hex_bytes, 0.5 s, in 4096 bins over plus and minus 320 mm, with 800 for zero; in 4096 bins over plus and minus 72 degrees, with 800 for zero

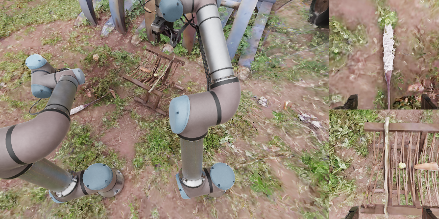R -2 607 749, 4 100 5, -86 0 51, 88. L -590 860 626, 2 99 13, -50 -11 86, 88. Camera 1075, -2 86 51, 100 2 0

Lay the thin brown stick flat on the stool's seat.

done
